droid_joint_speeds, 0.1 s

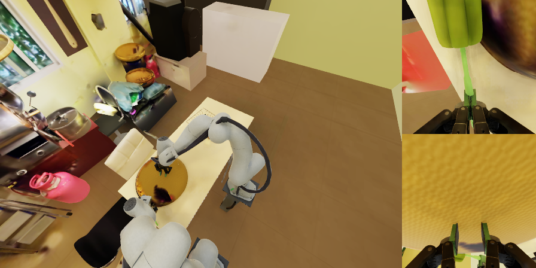R joints -22 33 41 -121 9 147 81, 529 -18 60, -11 41 -90, -96 -29 -2, 38. L joints 4 8 -8 -150 6 152 11, 406 252 33, -10 3 -99, -33 -94 0, 4. Camera 63 148 1184, 31 -48 -82, -85 -53 0

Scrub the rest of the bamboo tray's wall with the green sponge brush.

[0.00, 0.00, 0.00, 0.00, 0.00, 0.00, 0.00, 0.57, -0.18, -0.20, -0.05, -0.27, -0.13, 0.07, -0.62, 1.00]
